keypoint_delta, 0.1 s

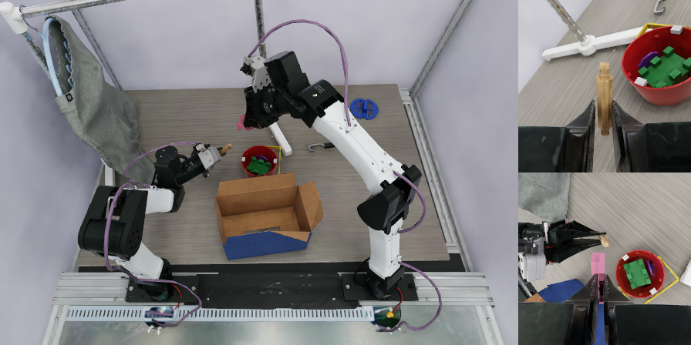R -39 652 541, -68 61 42, 67 26 70, 5. L -129 817 554, 77 11 63, 54 42 -73, 14. Camera 950, -1 86 51, 100 2 0

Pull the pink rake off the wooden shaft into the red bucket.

R493521505512517493505512488 L491481492497517495516529476
